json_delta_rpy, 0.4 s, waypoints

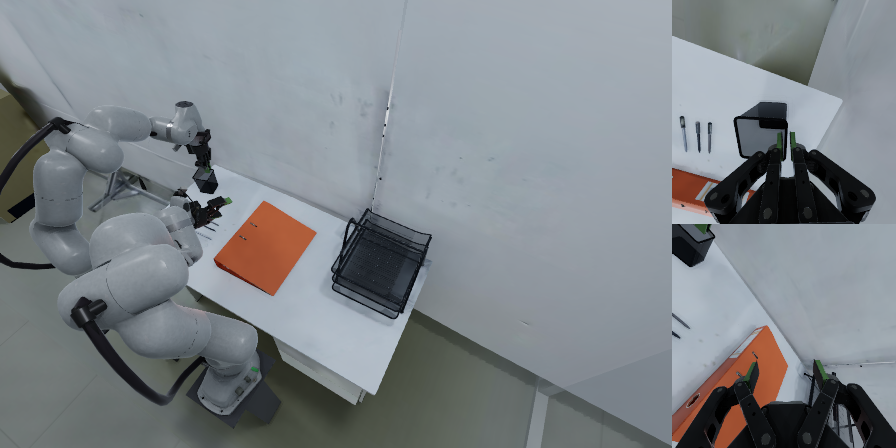R 409 9 256, 89 -9 -46, 36 -50 79, 87. L 632 355 95, -7 0 -100, 94 35 -6, 14. Camera -92 -736 1238, 52 28 -81, 48 -88 0

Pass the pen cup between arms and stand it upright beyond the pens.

{"right": {"position": {"x": 0.3, "y": 0.0, "z": 0.1}, "rotation": {"roll": 0.0, "pitch": 0.4, "yaw": -0.2}, "grip": 1.00}, "left": {"position": {"x": 2.4, "y": -4.4, "z": 25.0}, "rotation": {"roll": -0.9, "pitch": -0.6, "yaw": 0.1}, "grip": 0.34}}
